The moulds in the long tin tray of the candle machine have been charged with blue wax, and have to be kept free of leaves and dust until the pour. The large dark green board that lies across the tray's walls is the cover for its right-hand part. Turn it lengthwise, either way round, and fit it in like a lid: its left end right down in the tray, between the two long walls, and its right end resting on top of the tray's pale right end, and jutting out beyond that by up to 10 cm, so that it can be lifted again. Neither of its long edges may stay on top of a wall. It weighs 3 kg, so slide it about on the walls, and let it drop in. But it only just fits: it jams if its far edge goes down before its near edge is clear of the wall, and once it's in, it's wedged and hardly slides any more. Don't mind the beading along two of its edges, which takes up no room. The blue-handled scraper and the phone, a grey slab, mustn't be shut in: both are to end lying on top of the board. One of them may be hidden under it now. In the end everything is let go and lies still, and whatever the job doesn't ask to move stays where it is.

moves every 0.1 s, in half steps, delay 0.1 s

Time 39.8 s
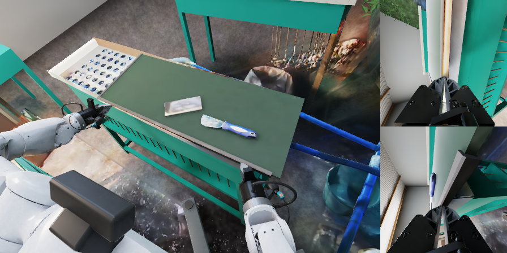C551 R506673341487529595505596472000e529643204 L372672430548538579480593468000e348595321

L509502509
R496502499 L509502509
R493502495 L511502509
R493502495 L511502507
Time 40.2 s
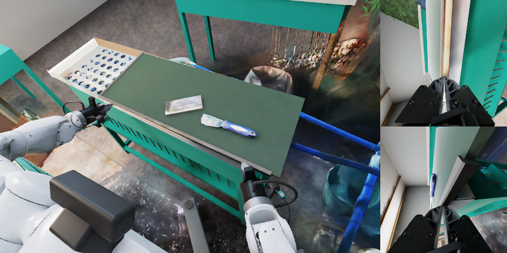C551 R506673341487528595504596472000e529643204 L373672432548538579480592467000e349596321

R491504493 L513502508
R491504491 L513504510
R491502491 L513502506
R491502491 L511502505
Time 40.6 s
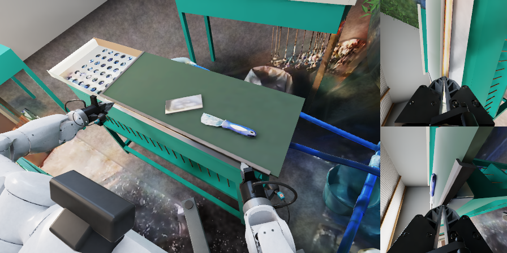C551 R505673340487528595504596472000e529643203 L374672434548538579480593468000e349598322

R491504491 L511502505
R491504493 L506506501
R493504495 L502506498
R494502497 L500506498
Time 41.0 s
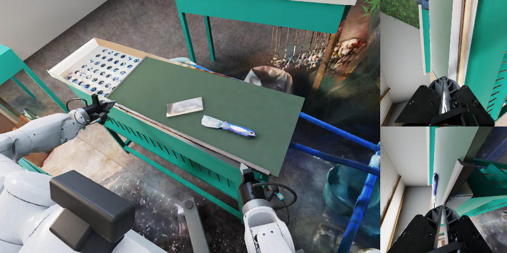C551 R505673340488528595504596472000e529642203 L375672435548537579481593468000e349599322

R494504497 L500504498
R494504497 L500504498
R494504497 L500504498
R496502499
hold
